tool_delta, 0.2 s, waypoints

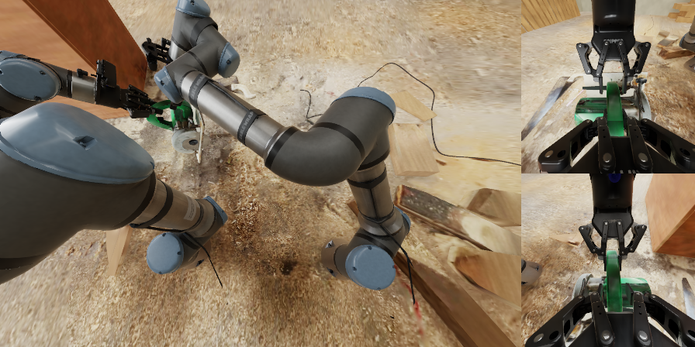R -346 474 471, -57 79 -20, -33 0 94, 49. L -399 484 451, 66 71 24, 34 0 -94, 31. Camera 765, -2 93 35, 100 2 0

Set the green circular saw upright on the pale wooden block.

R499500509500500500501 L498501501499500500470
